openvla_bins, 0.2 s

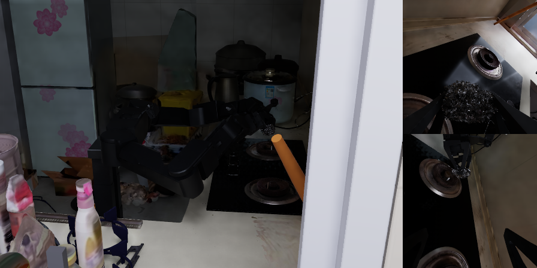R 204 -12 1741, 58 11 81, 70 -57 -43, 99. L 291 -20 1941, 27 68 -69, -75 -30 -59, 55. Base. Camera 793, 0 -94 -34

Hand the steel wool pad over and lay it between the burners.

127 133 136 126 120 106 253 122 133 107 117 133 134 41 128 128 128
